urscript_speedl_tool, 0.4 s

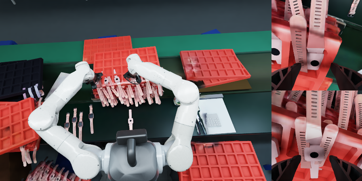R -35 872 656, -6 92 38, -91 10 -40, 50. L -307 901 634, -4 92 39, -93 11 -34, 51. Camera 1165, -2 86 52, 100 2 0

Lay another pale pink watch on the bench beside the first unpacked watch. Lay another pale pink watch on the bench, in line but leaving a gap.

speedl(in_tool([0.000, -0.002, 0.028, 0.01, 0.00, 0.02]), a=5) # right
rq_move(181) # right
speedl(in_tool([-0.001, -0.002, 0.027, 0.01, 0.01, 0.01]), a=5) # left
rq_move(180) # left
